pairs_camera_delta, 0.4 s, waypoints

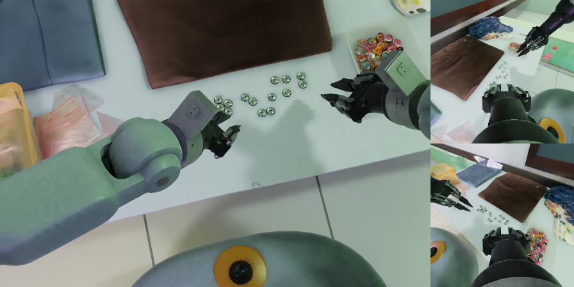R 202 -91 1211, -44 -14 88, 64 -74 20, 25. L 30 -36 1196, 43 -17 89, 69 69 -20, 24. Camera 1229, 0 -27 -96

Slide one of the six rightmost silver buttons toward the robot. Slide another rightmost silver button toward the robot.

R: position x=-30 y=-23 z=+61 rotation rx=-0.2 ry=-0.2 rz=-3.0 grip=-1 | L: position x=+90 y=-62 z=+70 rotation rx=-0.1 ry=+0.5 rz=+6.5 grip=-1
